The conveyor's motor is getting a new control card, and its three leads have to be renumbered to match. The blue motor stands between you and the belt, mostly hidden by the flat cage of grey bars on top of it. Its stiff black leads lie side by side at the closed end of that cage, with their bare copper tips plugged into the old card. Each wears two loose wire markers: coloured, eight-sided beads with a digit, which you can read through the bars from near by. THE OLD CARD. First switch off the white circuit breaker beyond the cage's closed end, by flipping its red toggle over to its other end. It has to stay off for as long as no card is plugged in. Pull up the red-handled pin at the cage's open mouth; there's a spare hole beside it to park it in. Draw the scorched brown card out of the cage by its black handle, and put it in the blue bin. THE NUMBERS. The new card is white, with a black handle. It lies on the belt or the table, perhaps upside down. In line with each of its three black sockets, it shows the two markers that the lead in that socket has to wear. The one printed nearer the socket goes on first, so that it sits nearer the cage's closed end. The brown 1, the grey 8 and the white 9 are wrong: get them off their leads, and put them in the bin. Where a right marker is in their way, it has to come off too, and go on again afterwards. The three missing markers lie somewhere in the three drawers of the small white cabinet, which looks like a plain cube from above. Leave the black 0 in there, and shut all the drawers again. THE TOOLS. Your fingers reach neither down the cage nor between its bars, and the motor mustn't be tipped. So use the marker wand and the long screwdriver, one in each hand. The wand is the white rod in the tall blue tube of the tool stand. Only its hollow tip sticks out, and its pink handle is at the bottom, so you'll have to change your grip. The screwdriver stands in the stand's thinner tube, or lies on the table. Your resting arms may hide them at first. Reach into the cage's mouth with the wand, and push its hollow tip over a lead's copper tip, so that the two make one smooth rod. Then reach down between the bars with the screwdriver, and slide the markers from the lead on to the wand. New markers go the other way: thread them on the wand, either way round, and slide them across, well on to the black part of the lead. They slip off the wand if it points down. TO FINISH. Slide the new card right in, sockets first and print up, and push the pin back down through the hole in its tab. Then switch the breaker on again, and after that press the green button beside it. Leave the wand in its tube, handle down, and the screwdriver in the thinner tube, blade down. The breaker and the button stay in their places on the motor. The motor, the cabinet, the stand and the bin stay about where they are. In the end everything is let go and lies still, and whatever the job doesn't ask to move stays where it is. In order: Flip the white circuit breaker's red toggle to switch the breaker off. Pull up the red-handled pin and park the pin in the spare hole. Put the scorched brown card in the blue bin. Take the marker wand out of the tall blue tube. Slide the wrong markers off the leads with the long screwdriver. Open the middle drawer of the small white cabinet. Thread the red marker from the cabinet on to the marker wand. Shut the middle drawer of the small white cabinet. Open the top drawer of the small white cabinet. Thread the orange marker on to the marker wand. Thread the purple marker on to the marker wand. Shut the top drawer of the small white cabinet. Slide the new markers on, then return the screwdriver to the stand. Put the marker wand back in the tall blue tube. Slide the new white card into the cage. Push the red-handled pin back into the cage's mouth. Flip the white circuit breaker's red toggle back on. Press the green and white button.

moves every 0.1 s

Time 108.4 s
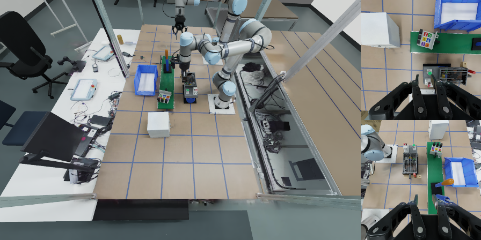C561 R505662556501594466400501498045 L512676440500600500496500600038

R500500499500499501500 L497497498
L497497498
L497497498
R500500499500499500500 L497497498
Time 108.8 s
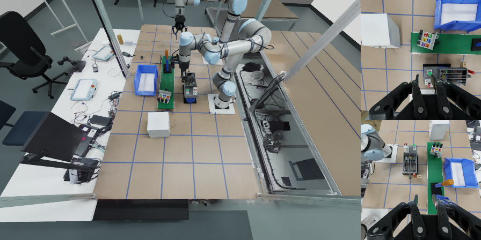C561 R505662555501594466400500497045 L512676439500600500496500600038

L497497499
L497497499
L497497499
R500500500500499500500 L497498499
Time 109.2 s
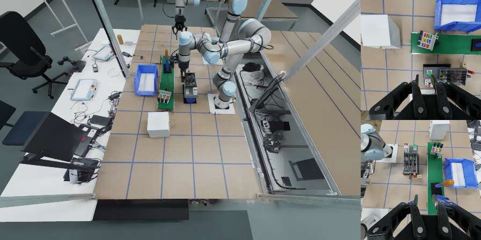C561 R505662555501594466400500497045 L511675439500600500496500600038

L498498499
L498498499
hold
hold
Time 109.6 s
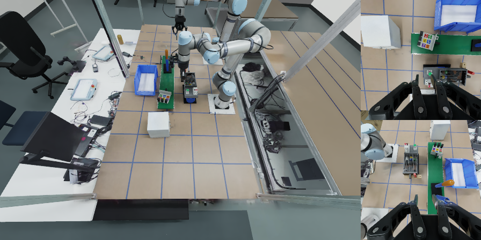C561 R505662555502594466400500496045 L510674439500600500496500600038

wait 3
R500505496
R500520485
R502542469
R508567452
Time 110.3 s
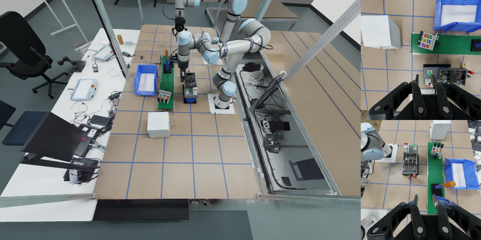C561 R505664553501594466400500496045 L510674439501600500496500600038

R516588437
R527602428
R525582442
R534584442
